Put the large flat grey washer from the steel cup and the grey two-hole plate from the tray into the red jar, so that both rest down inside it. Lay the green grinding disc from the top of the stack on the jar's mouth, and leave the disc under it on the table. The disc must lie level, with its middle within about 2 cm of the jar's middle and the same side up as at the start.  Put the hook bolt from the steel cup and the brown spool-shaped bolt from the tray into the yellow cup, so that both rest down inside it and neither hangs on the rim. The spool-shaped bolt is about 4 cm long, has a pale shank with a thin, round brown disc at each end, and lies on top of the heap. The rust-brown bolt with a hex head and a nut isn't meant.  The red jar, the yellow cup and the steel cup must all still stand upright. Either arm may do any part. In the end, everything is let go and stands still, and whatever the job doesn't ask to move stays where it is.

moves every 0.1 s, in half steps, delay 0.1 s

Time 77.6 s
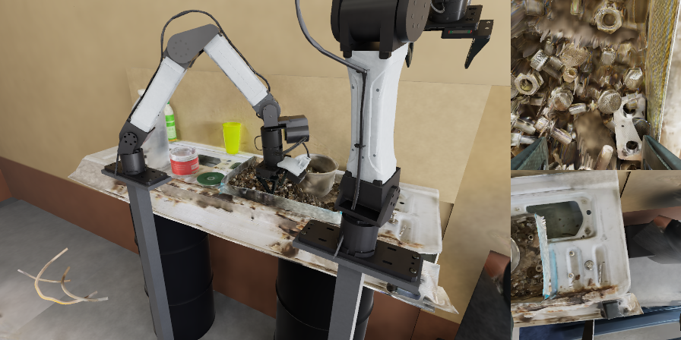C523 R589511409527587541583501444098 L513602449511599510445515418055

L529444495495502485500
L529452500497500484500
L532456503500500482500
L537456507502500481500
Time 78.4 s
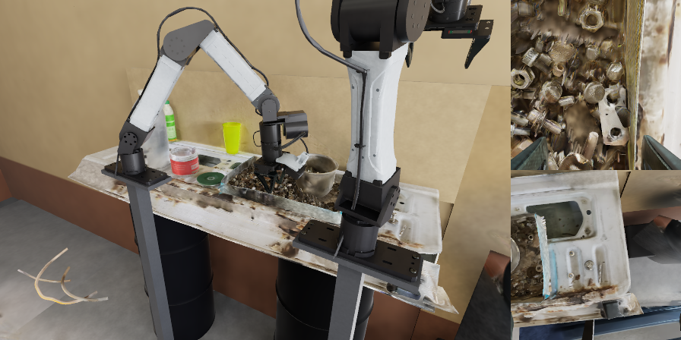C523 R589511409527587541583501444098 L513598447511599506445511417055

L528476507503500488500
L519490507503500492500
L511498506
L506500504
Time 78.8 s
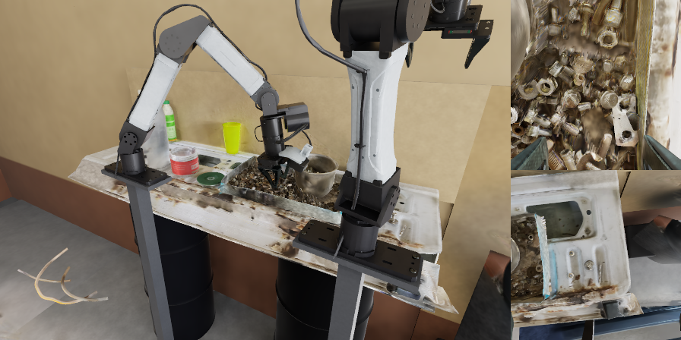C523 R589511409527587541583501444098 L516595447517598506445515418055

L504500503
hold
L496500502498500501493
L493502499496500500493
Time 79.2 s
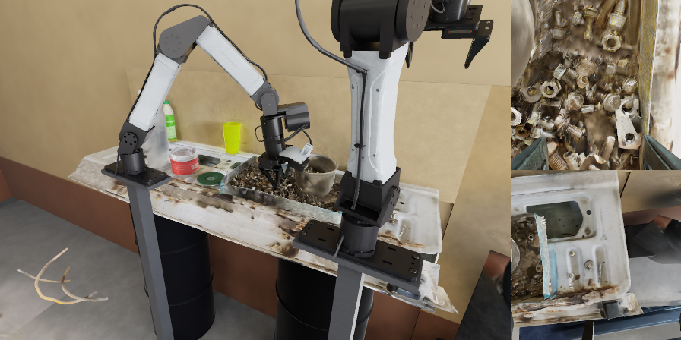C523 R589511409527587541583501444098 L517595447518598506445515418055

L486504493491500500486
L477506493487498500486
L467508491482498500486
L464512488478498501486
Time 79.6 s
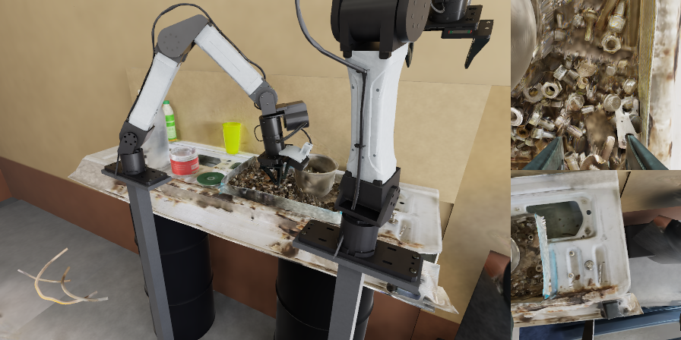C523 R589511409527587541583501444098 L517594447519598505445515418037

L465512486477500502486
L467512482477500502486
L467512482476500500488
L467512482476500500490
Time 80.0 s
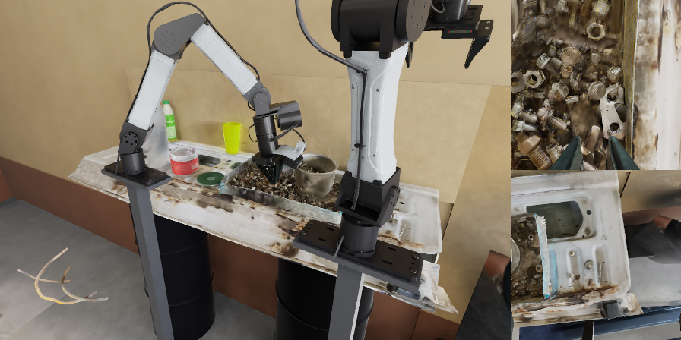C523 R589511409527587541583501444098 L513595447520598498447509416016

L470510483480500500493
L477508484483500501495
L482508486487502501500
L485508487490502502500
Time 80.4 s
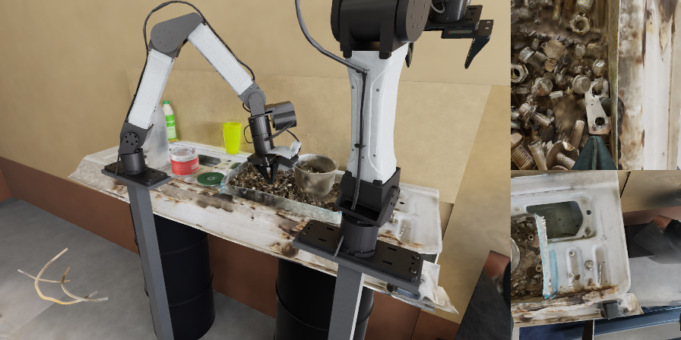C523 R589511409527587541583501444098 L510595446521597491447503415000

L484508490491500504500
L482508491493500503500
L483508492493500503500
L484508494495500503500
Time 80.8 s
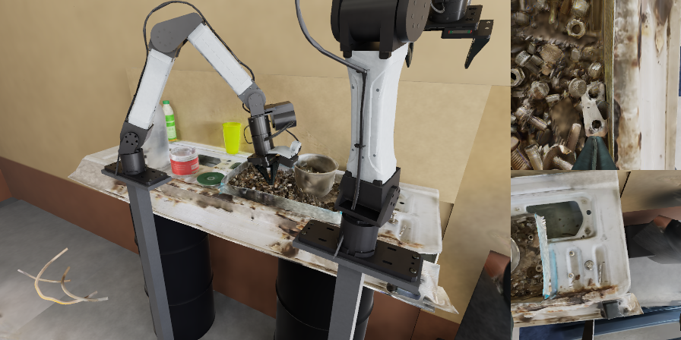C523 R589511409527587541583501444098 L509596445521597489447502415000

L492504497
L496500497
hold
hold
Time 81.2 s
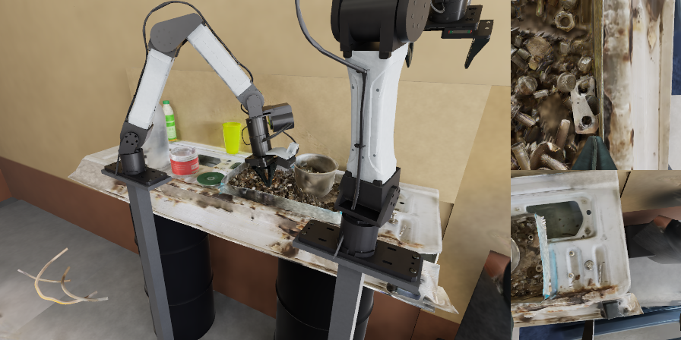C523 R589511409527587541583501444098 L508596444520597487447499415000

hold
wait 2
L497502499501500502514
L496504497502500504509
L493504494503500507520
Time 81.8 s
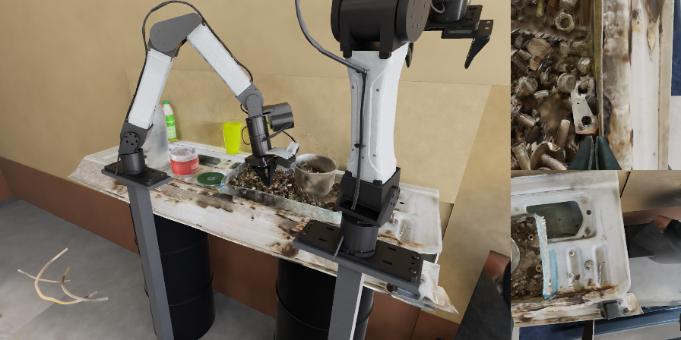C523 R589511409527587541583501444098 L508596444520597487447499415007

L491506491504500509512
L488508493508498512523
L489508490509498514516
L488508493510496513515
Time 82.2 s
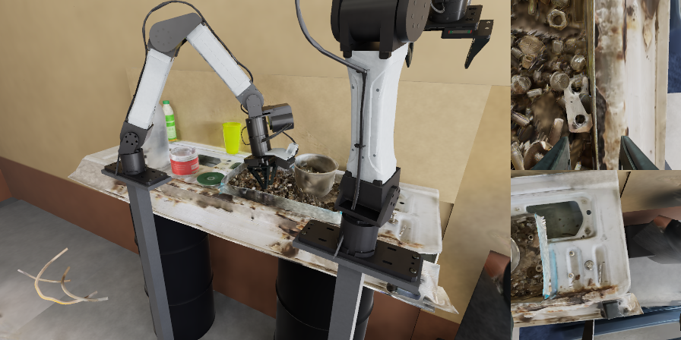C523 R589511409527587541583501444098 L507596443518598487446499416034

L490508494510496513507
L489512494511496515500
L489512494511496515500
L489516496511496515500
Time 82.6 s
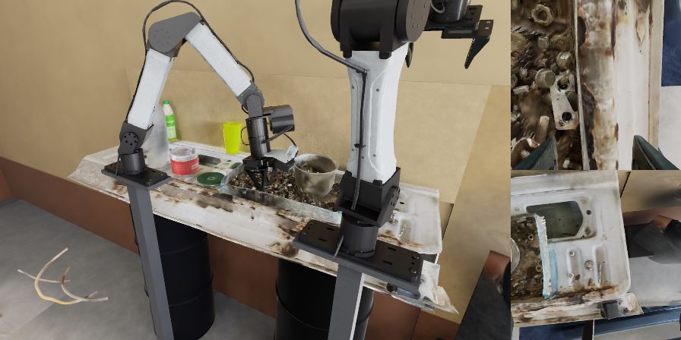C523 R589511409527587541583501444098 L505596441515598490446500416044

L487522500509496515500
L488528503509496514500
L491534504506496513500
L491538504505496511500
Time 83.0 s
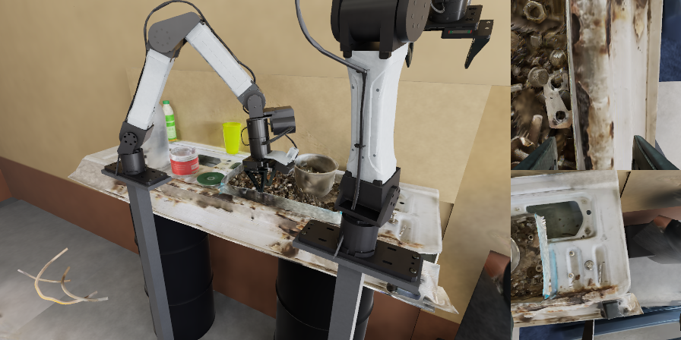C523 R589511409527587541583501444098 L505597440512599492447500415044

L495538503506498508500
L497538504505498506500
L495540504505498506500
L493542503505498506500
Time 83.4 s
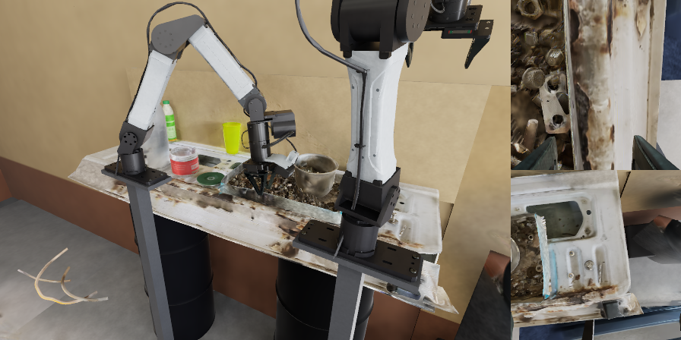C523 R589511409527587541583501444098 L505599440512599493447500415044

L490542502506498508500
L488540503504498509500
L488538503504498509500
L488536503504498509500
